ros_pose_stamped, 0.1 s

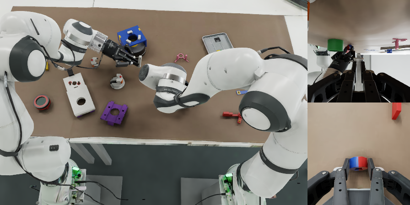R 350 -190 23, 8 -69 -71, -100 -10 -2, 38. L 486 92 100, -26 -88 -39, 96 -27 -1, 11. Camera -181 9 1031, 44 0 -90, 3 -100 2
right_pose: {position: {x: 0.3495, y: -0.1895, z: 0.0226}, orientation: {x: 0.683, y: -0.625, z: 0.285, w: 0.247}}
right_gripper: {position: 0.0379}
left_pose: {position: {x: 0.4858, y: 0.0919, z: 0.1004}, orientation: {x: 0.665, y: 0.504, z: -0.442, w: 0.330}}
left_gripper: {position: 0.0114}

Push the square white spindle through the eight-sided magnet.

right_pose: {position: {x: 0.3496, y: -0.1894, z: 0.0229}, orientation: {x: 0.683, y: -0.625, z: 0.286, w: 0.247}}
right_gripper: {position: 0.0003}
left_pose: {position: {x: 0.4858, y: 0.0919, z: 0.1005}, orientation: {x: 0.665, y: 0.503, z: -0.442, w: 0.330}}
left_gripper: {position: 0.0000}
